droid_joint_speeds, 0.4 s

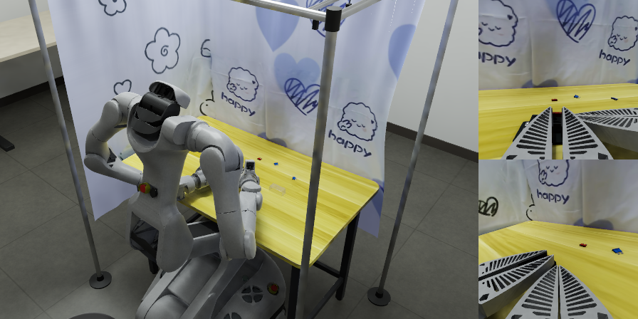R joints -89 -24 -25 -118 15 -21 10, 467 67 19, 68 65 -34, 66 -75 -10, 0. L joints 88 43 47 -109 -19 -20 42, 469 104 34, 98 -16 -12, -16 -99 0, 17. Camera -849 -995 1239, 63 53 -56, 64 -77 0

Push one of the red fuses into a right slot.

[0.00, 0.00, 0.00, 0.00, 0.00, 0.00, 0.00, 1.00, 0.01, 0.05, -0.03, -0.15, -0.03, 0.11, 0.03, 0.74]
